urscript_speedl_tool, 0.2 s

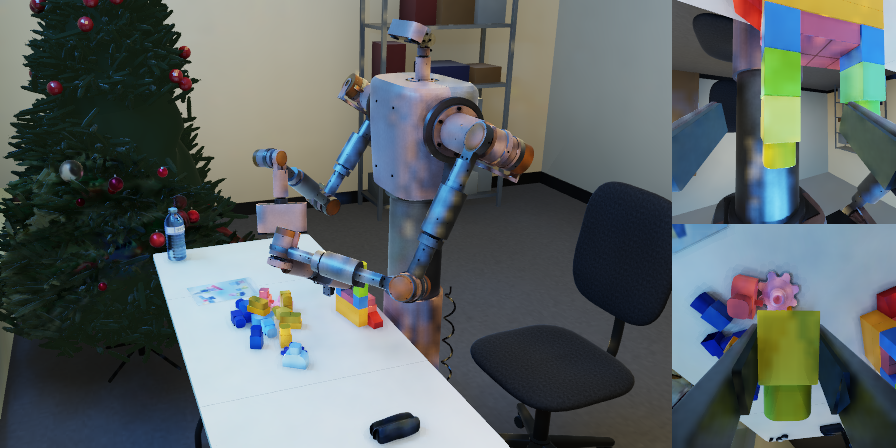R -156 788 1881, 3 98 -20, 100 -2 7, 30. L 39 791 1725, 63 44 64, -72 1 70, 78. Camera 945, 0 34 94, 100 0 0

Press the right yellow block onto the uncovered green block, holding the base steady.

speedl(in_tool([-0.089, 0.209, -0.039, -0.20, -1.24, -0.56]), a=5) # right
rq_move(204) # right
speedl(in_tool([0.066, -0.062, 0.058, -1.08, -0.17, -0.51]), a=5) # left
rq_move(0) # left
